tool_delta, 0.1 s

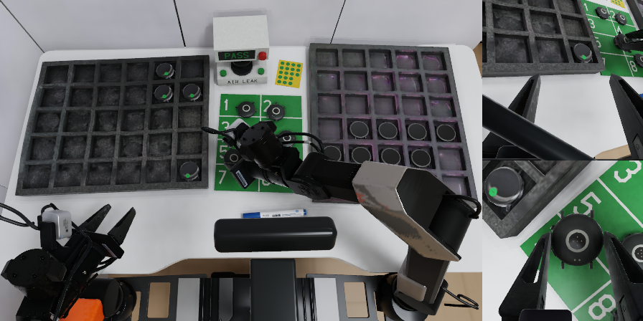R -25 723 277, -55 72 42, 67 9 74, 46. L -245 644 140, 35 37 86, 90 -40 -19, 62. Camera 790, -1 94 35, 100 2 0

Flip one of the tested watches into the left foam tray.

R546497487502534529488 L522539548485458465498
